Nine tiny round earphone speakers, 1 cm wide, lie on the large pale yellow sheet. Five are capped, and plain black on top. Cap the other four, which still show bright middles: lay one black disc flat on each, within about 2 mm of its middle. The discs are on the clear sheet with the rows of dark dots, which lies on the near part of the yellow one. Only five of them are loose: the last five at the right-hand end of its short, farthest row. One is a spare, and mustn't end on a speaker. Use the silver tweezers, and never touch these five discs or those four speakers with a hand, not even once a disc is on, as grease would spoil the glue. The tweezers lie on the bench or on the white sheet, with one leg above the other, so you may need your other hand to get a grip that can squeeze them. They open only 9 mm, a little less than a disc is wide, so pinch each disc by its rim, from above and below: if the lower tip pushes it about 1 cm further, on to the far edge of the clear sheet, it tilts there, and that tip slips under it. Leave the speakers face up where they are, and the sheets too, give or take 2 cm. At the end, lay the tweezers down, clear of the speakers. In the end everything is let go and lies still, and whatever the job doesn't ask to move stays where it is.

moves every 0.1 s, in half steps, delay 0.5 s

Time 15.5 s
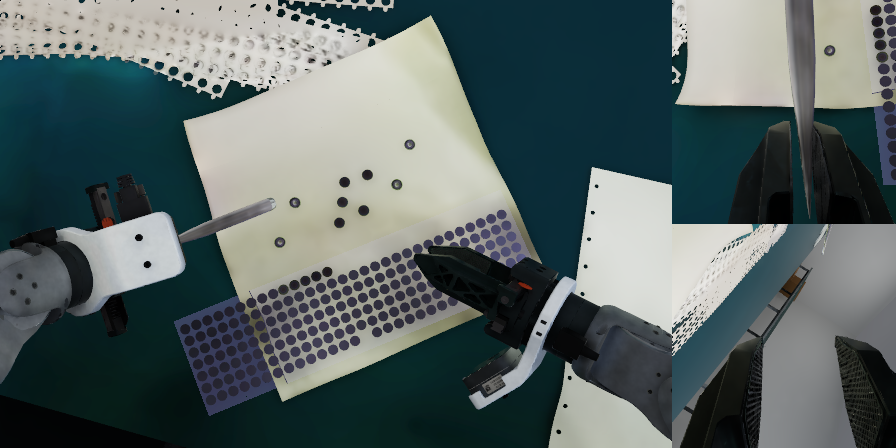C579 R521674277417527549455416470030e576645216 L472684283554576535527524407007e418648234

L546496530520544502494
L546494530520544502494
L546494528520542502494
R485506508 L552490521520540502494
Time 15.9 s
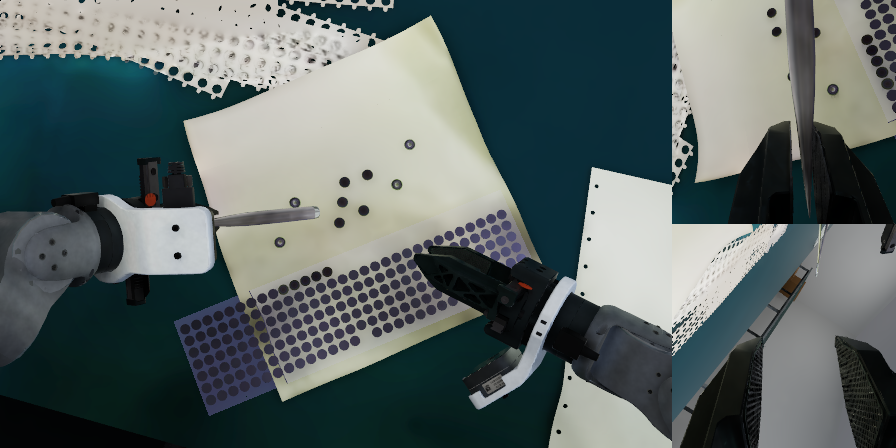C579 R521674277417527549455416470030e576645216 L481684286563573526503532405007e422651240

R470510516498502501500 L558488515518538501494
R453518526 L539490509512524501494
R449524525 L519494507508510502494
R456524523 L502494507
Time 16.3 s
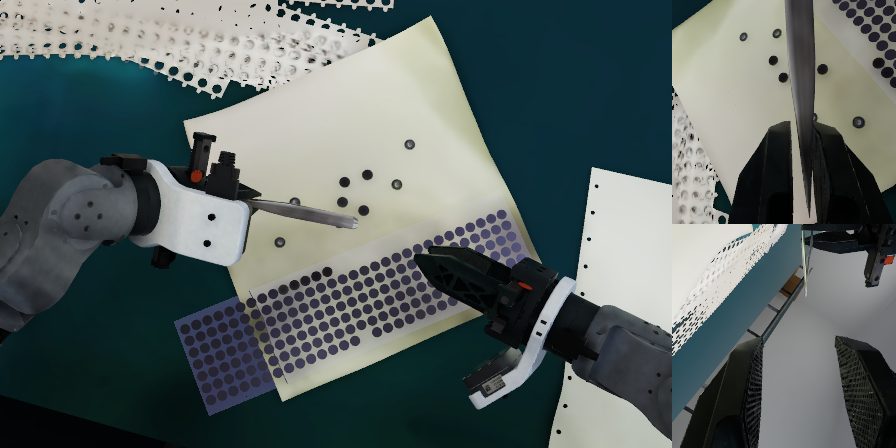C579 R521674277417527549455416470030e576646217 L489683290569571516478541412007e428653247

R466524517 L505490505
R472520517 L507488506
R475514514 L507488506
R480512513 L505490505
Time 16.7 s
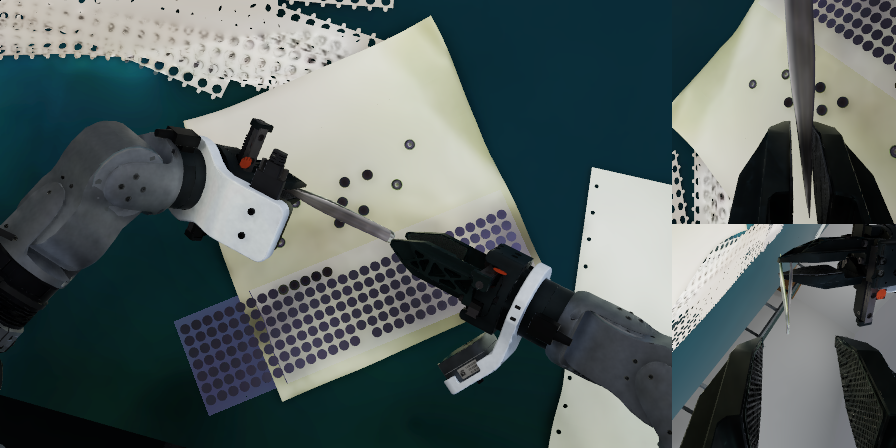C579 R515675281417525549457415469030e575650220 L497683292571570508462547420007e434654253

R485508510 L503494503
R490506507 L501496502
R490504505
R488502507
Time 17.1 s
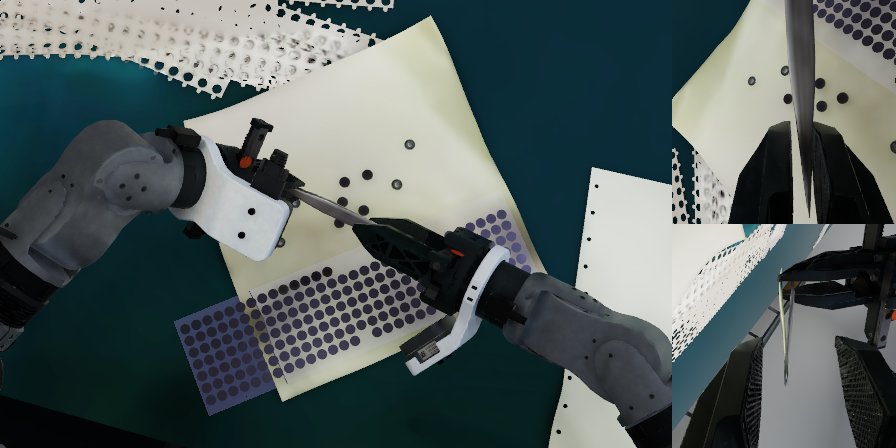C579 R509678284417526549456415471030e572656225 L497683292570571508461548421007e435654253

R485502508
R487502509
R490504505
R493502504
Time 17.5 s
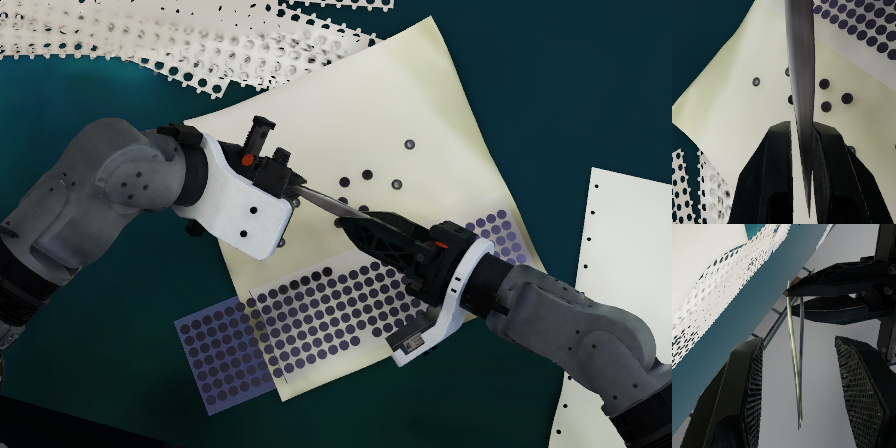C579 R506679286417527549456415471030e570659227 L498682292570571509461548422007e435654253

R495500503
R496498501
R496496501
R496496501
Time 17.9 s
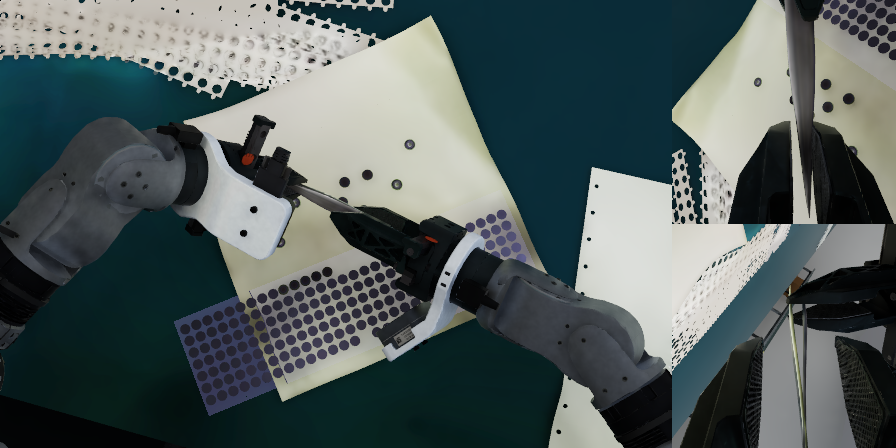C579 R504680287417527549456415471030e569660228 L498682292570570509461549422007e435654253

R496496499
R496496499
R496498499
hold
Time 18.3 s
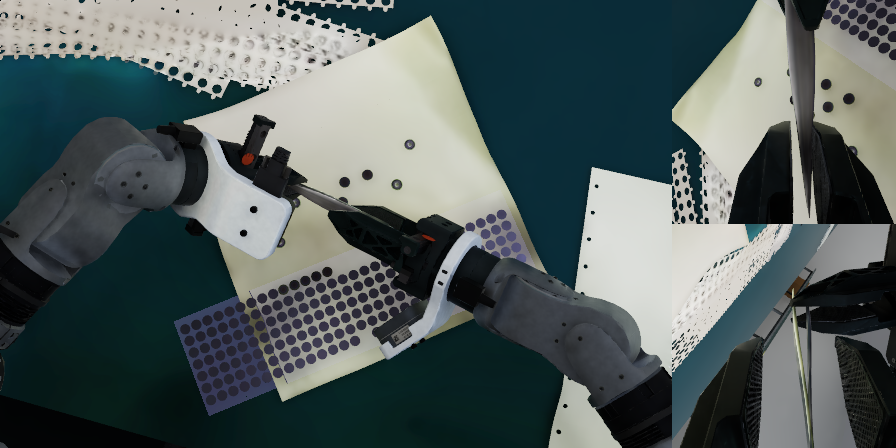C579 R504680287417527549455415472030e569660229 L498682292570570509461549422007e435654253

hold
hold
hold
R497500503
R492502506
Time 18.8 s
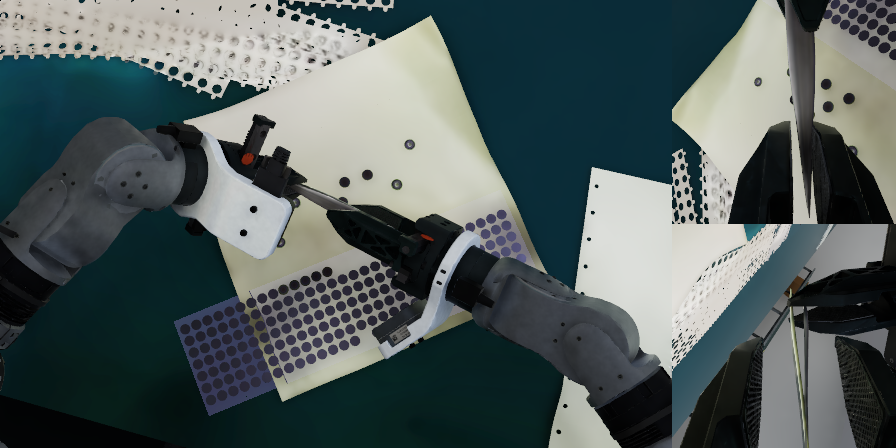C579 R504680287417527549455415471030e569660229 L498682292570570509461549422007e435654253

R491504510
R493508510
R495508511
R495506511
R500504508501502498486
R501504504501500498486
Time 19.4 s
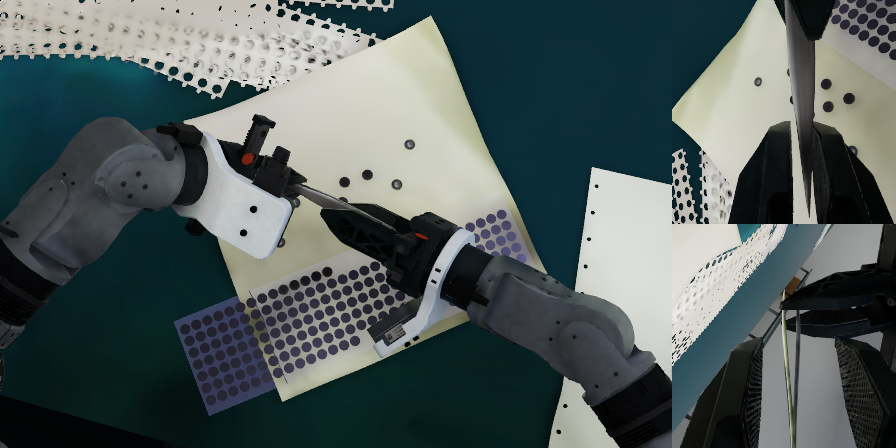C579 R502680288416526548456415470030e568661230 L498682292570570509461549422007e435654253

R503504503500500500492
R502504501
hold
hold
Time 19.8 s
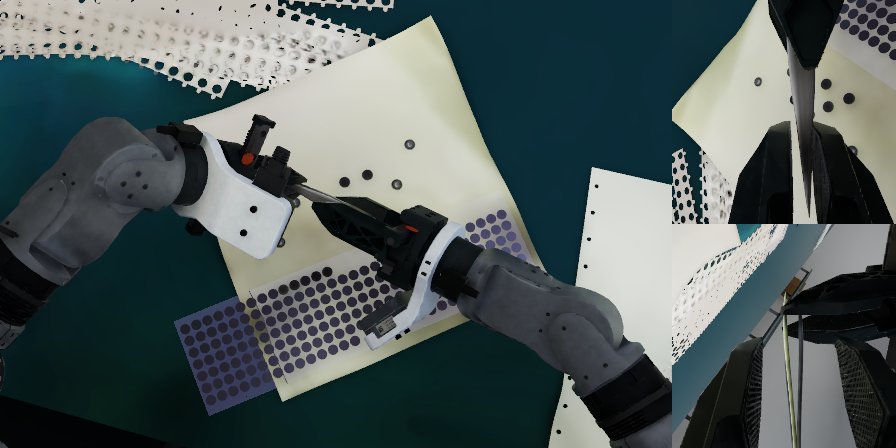C579 R501680289417526548456415470027e567662231 L498682292570570509461549422007e435654253

R500502500498500499483
R500502500498500499483
R502502501498502499494
R502502501498502499494
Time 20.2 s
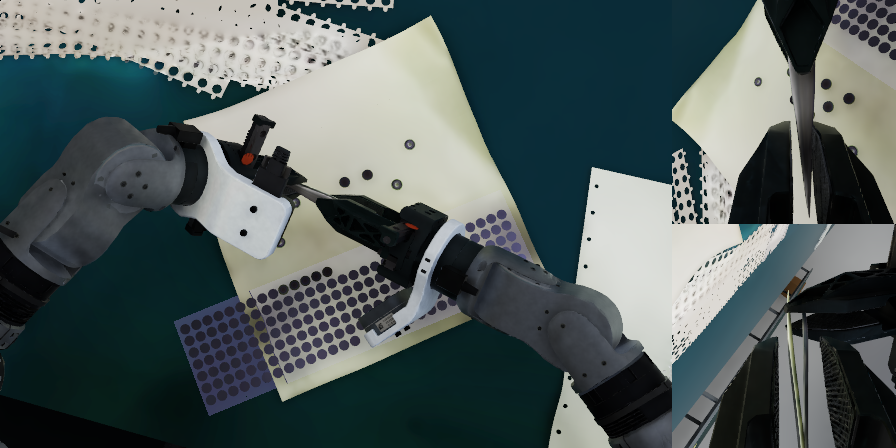C579 R501680290417526549456416470017e566662232 L498682292570570509461549422007e435654253

R502502501498502499495
L500500500500500500524
L501500498500500500524
L501500498500500500517
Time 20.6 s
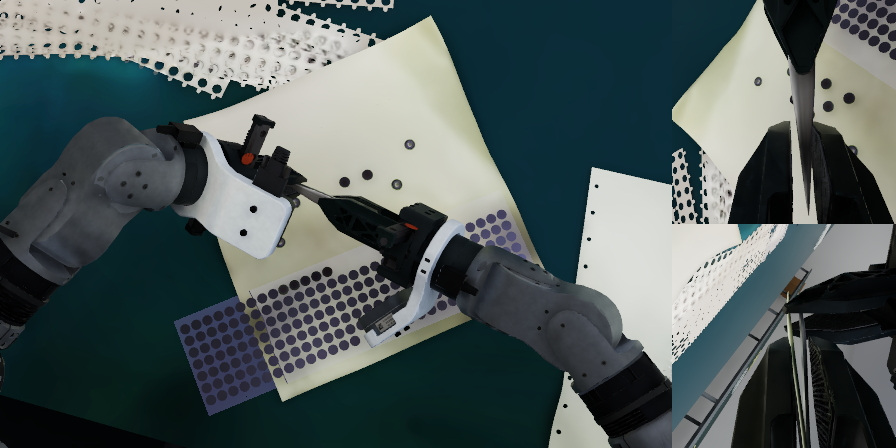C579 R501680290417526548456416470006e566662232 L498682293570571509461549422007e435654253

R498496499
R498496499
R498496499
hold
hold
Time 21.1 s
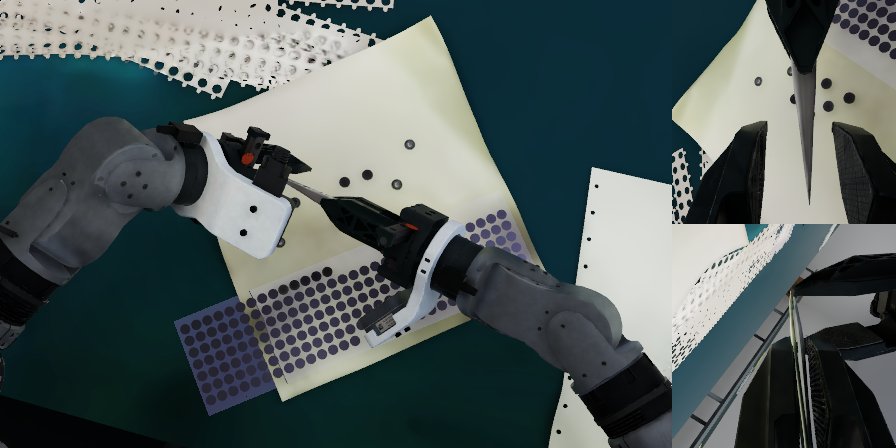C579 R501681290417528549454416471005e566662231 L498682293570570509461549422029e435654253

hold
hold
hold
R523512486497504503496
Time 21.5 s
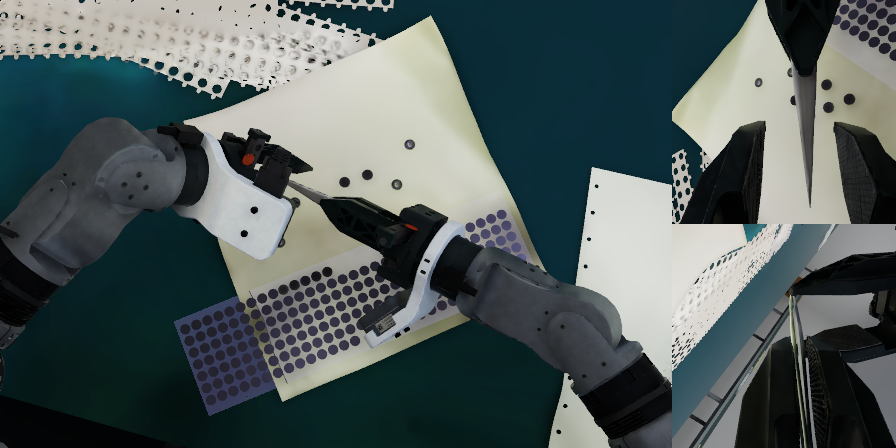C579 R501681290417528549455416471005e567662231 L498682292570570509461549422029e435654253

R545526473493510504496
R537528459488520507496
R513516454487526511496
R493508450484530514496 L489504488488492490500
R487506452482530513496 L477508477478482481500
R485506450482532513496 L470508468472476475540
R486510448482530513496 L474502468472476473540
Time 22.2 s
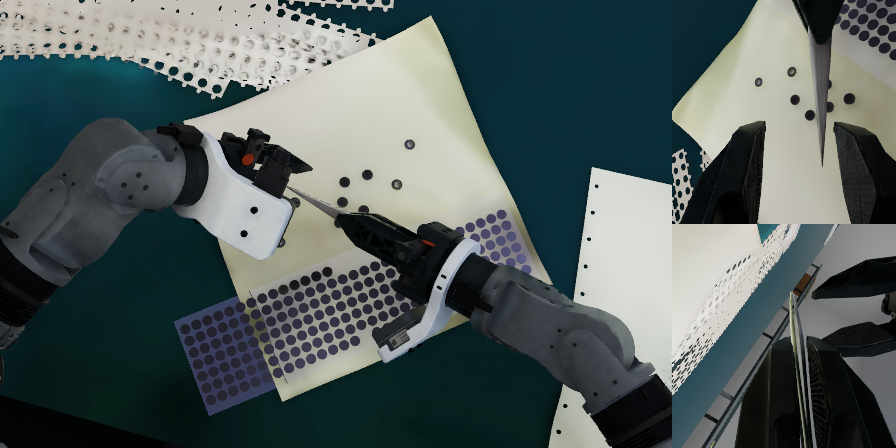C579 R506685286419528551455413477005e568662226 L498682292570570509461549422029e434654253

R484514446480530511496 L476502468472476473539
R483516443480528511496 L476504468470476473519
R484522441480528511496 L473514469471476471508
R485526442481526509496 L475520472474478474500
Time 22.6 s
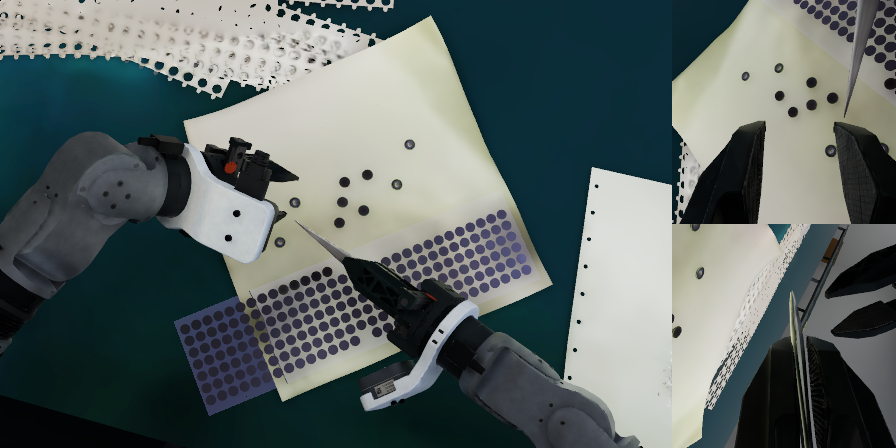C579 R506688277427529562460408496005e568665214 L494684290573567509470544415036e431656250

R485518458488516507496 L485512481485484481500
R487520467490510505496 L491506489489490487500
R487524471493506504496 L493506490491492487500
R488530469493506504496 L493510490491492489500
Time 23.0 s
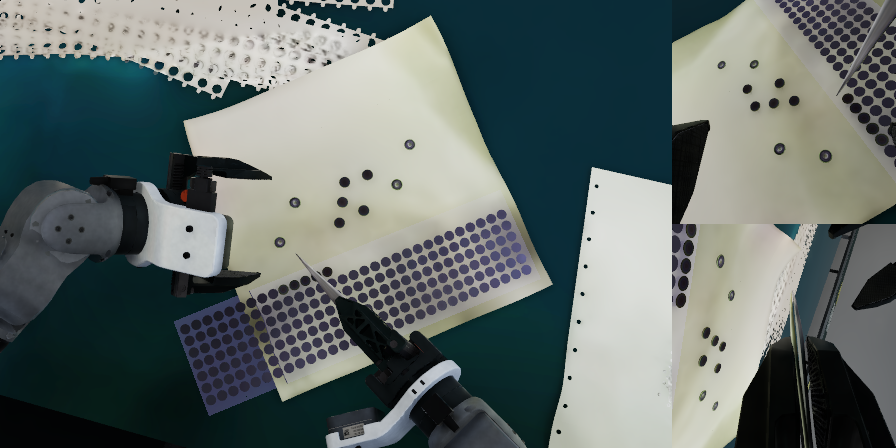C579 R504691268438532572469406516005e564669202 L489687284581558509490530405081e425658241

R489528472493504502496 L492510491492492491500
R488522476493502502496 L491506493495494495500
R488518478493500502496 L493506494495496495500
R488516478495500505496 L493506496495496495500
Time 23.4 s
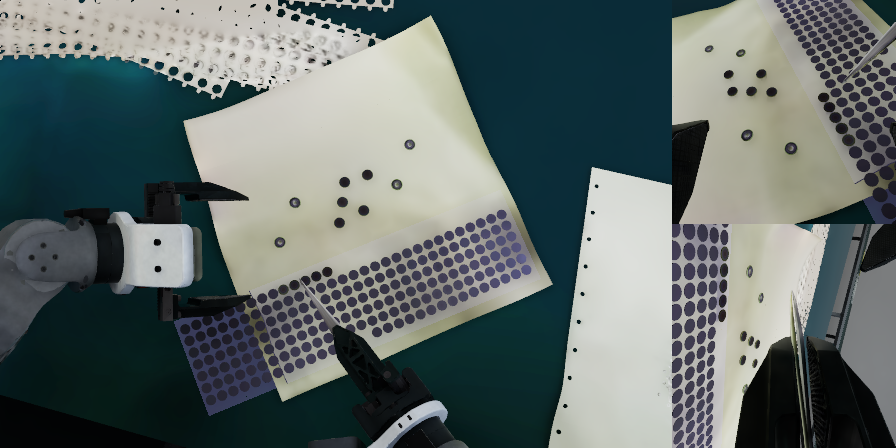C579 R504694263446535577476406526005e559670193 L486690280586550512502520402081e422660235

R488516478495500505496 L495506496495496495500
R486516477495500505496 L495508495495498496500
R486516477493500502496 L498506493495498496500
R485512479495498503496 L497506495
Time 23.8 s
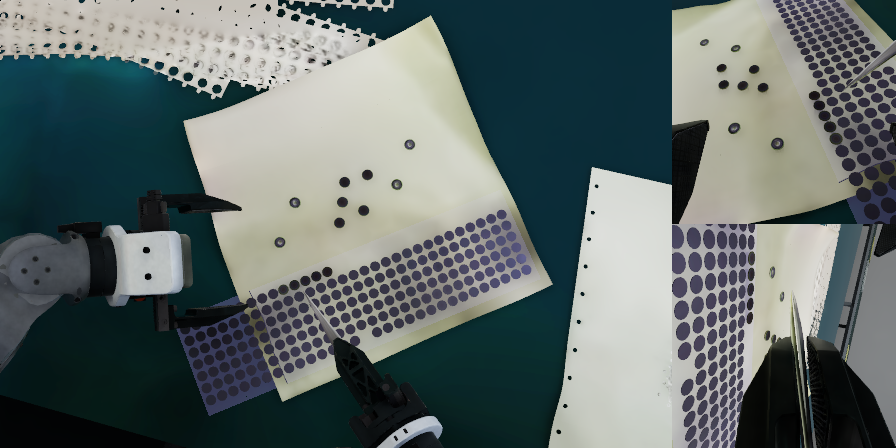C579 R504698261450536578478407529005e557670190 L484692279587547513507515401081e422661233

R486508484 L499504496
R486504484
R486504484496496501496 L501502496
R486502484 L501500496
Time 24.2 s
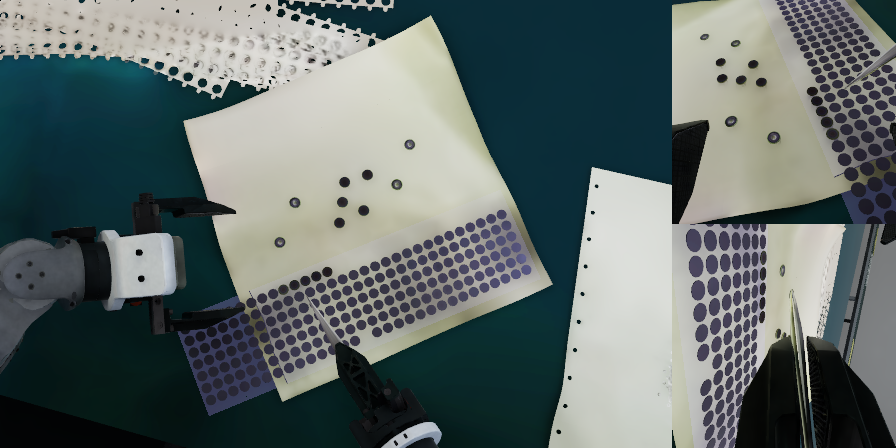C579 R504700260451537579480407531005e556670189 L483693279588546514509513401081e422661232

R485502485
R487500488
R491500493
R495500496
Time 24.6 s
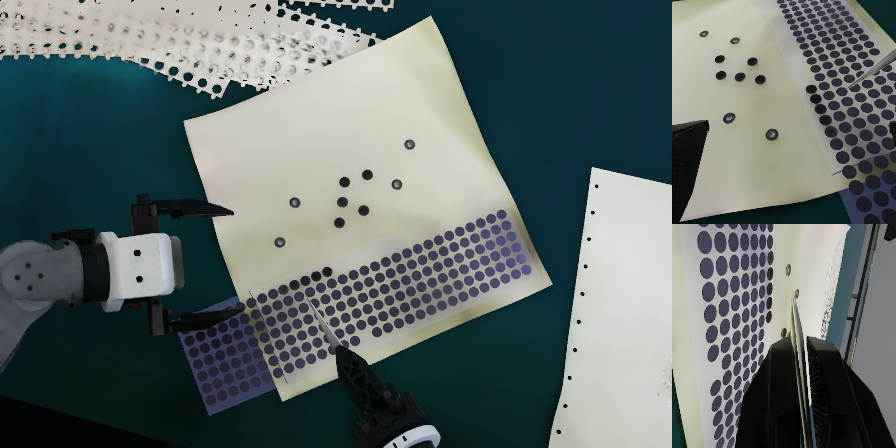C579 R505700259452537579481407531005e555670189 L483693278588545514510512401081e422662231

hold
hold
hold
hold
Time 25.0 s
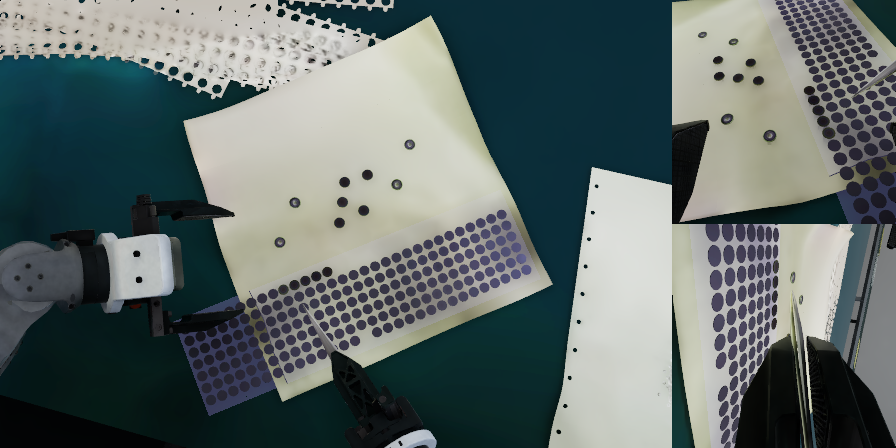C579 R503701258451538578480408533005e555670188 L483693278588545514510512401081e421662231

R500500500500500500514
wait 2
R500500500500500500492
R500500500500500500491
R500500500500500500495
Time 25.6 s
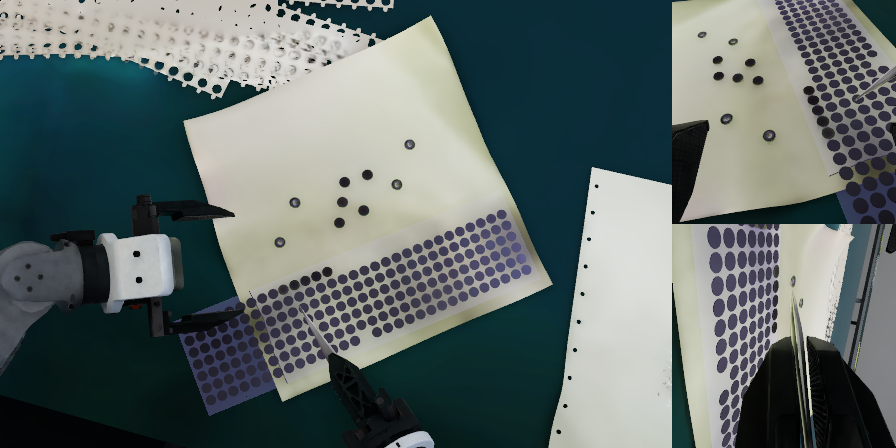C579 R503701258451538578480408533006e555670188 L483693278588545514510512401081e421662231

hold
hold
hold
R497504503
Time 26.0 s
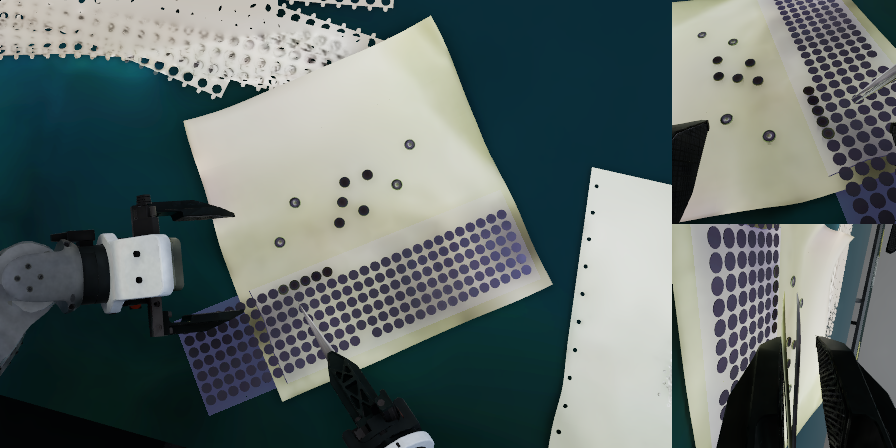C579 R503701258451538578480408533010e555670188 L483693278588545514510512401081e421662231

R494506507
R493510509
R495514505
R495514505
R494514507
R496512507
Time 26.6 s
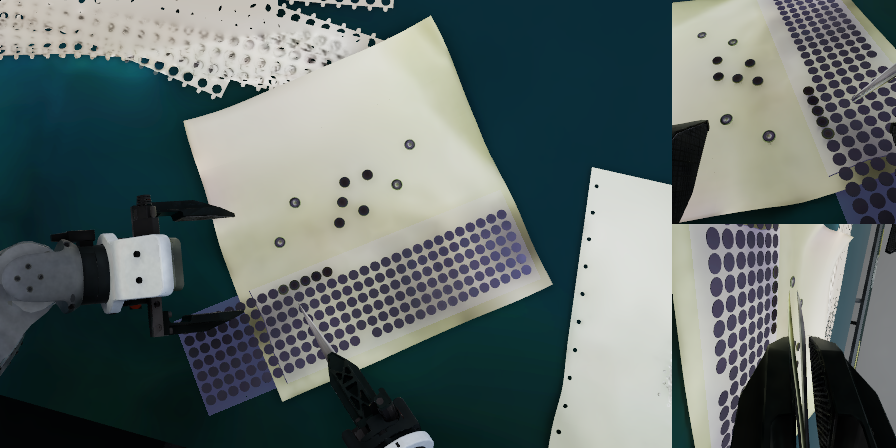C579 R503701258450538578481407533007e554670188 L483693278588545514510512401081e421662231

R499508504
R500506500
R500504500
hold
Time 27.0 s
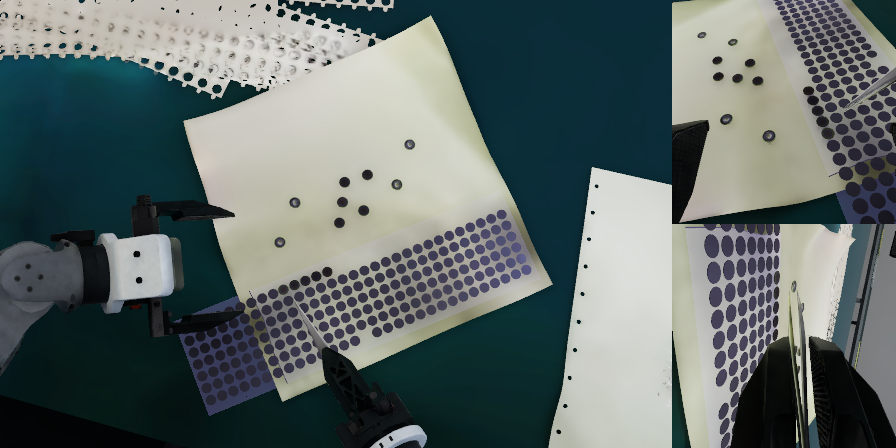C579 R501702259451538578481407533007e553672189 L483693278588545514510512401081e421662231

R499504502
hold
hold
hold
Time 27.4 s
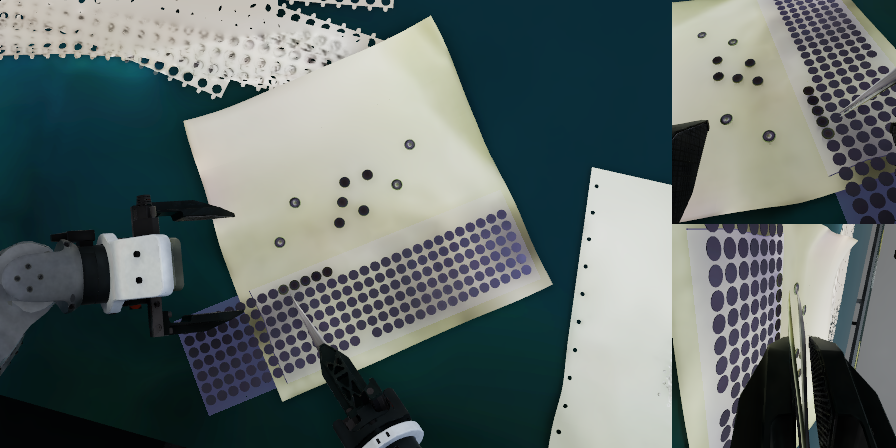C579 R501703260451538578481407533007e553673190 L483693278588545514510512401081e421662231

hold
R499506498
R499510496
R498512493
R499508496
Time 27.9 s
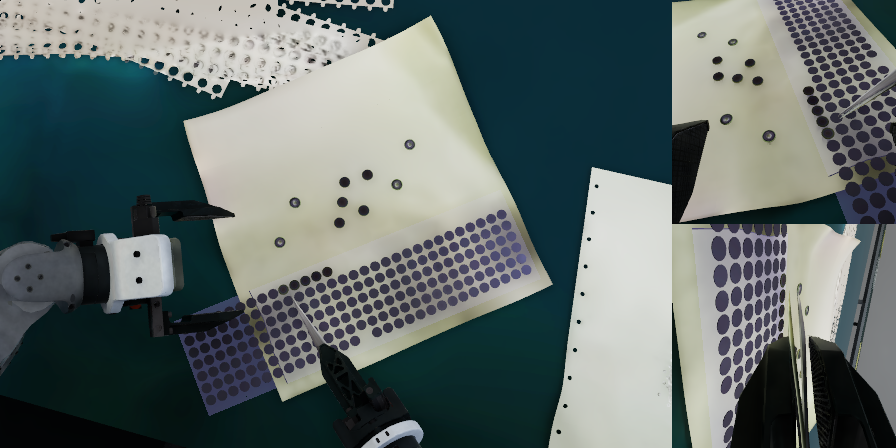C579 R501703260451538578480408533007e553673190 L483693278588545514510512401081e421662231

R499506498
R500504500
R500506500
R500504500
R499502502
